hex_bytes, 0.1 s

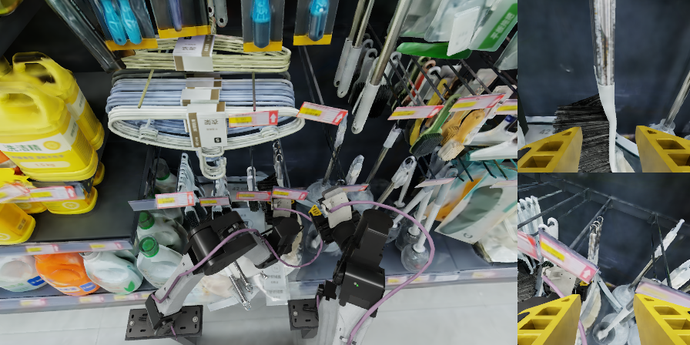R 166 660 363, -26 36 90, 90 -24 36, 43. L 75 878 510, 2 10 99, 100 -7 -1, 43. Camera 1245, 0 82 57, 100 0 0

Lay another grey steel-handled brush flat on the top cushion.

80080080080080080089B800800800800800800896
